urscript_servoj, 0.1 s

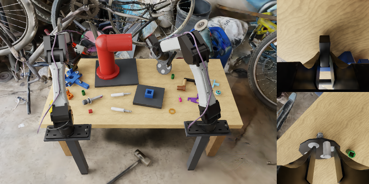R joints 29 126 86 -29 48 69, 460 -194 482, 57 -53 -62, -73 -68 -9, 38. L joints 6 145 115 -52 5 39, 484 390 420, 16 -8 -98, -55 -84 -2, 18. Camera -578 26 1402, 66 -3 -75, -4 -100 0
servoj([0.5054, 2.2003, 1.5048, -0.4995, 0.8406, 1.1995]) # right
rq_move(145) # right
servoj([0.1078, 2.5240, 2.0103, -0.9095, 0.0910, 0.6856]) # left
rq_move(202) # left

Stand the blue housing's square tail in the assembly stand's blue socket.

servoj([0.1079, 2.5159, 2.0071, -0.9070, 0.0921, 0.6856]) # left
rq_move(255) # left
